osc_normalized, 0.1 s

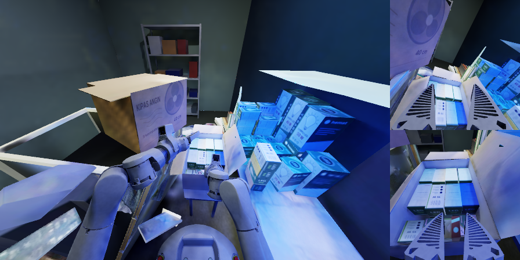R 499 -89 97, 70 -10 -70, -14 -99 0, 54. L 535 53 335, 87 -38 -32, -23 -88 42, 95. Base. Camera 51 25 716, 81 0 -58, 0 -100 0

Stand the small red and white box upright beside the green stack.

[0.004, 0.005, -0.016, 0.004, 0.001, 0.003, 0.11, 0.000, 0.000, 0.000, 0.000, 0.000, 0.000, -0.59, 0.000, 0.000, 0.000]
